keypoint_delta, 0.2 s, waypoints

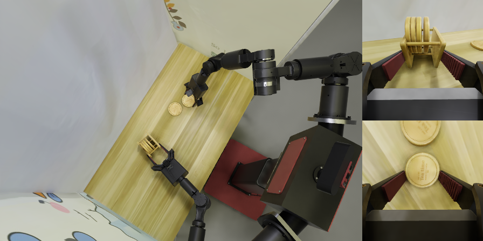R 48 1470 441, -18 98 -11, -51 0 86, 75. L -144 1439 156, -64 38 67, 72 0 69, 75. Camera 1478, 0 98 21, 100 0 0

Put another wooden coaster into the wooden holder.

R498489498496500503507502496 L500500500496500496505500505
